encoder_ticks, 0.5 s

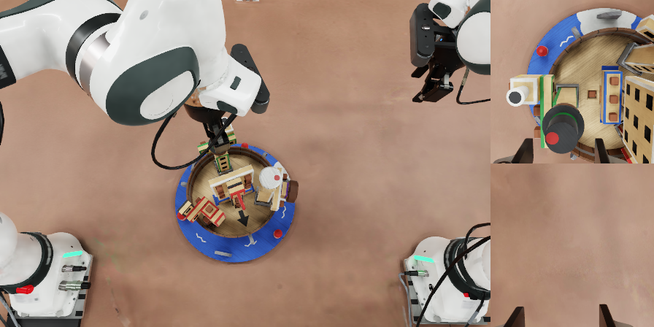R joints 3 -24 14 -144 7 120 -69, 390 -396 272, 0 0 -100, 99 -15 0, 65. L joints 19 -21 -74 -120 -23 112 24, 249 69 303, -4 -2 -100, -93 -37 4, 54. Camera 0 1 849, 32 1 -95, 1 -100 0
2081,1777,2210,410,2127,3416,1264,65,2268,1811,1203,679,1783,3320,2320,54

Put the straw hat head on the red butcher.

2081,1777,2210,410,2127,3416,1264,66,2274,1794,1200,686,1786,3310,2318,55
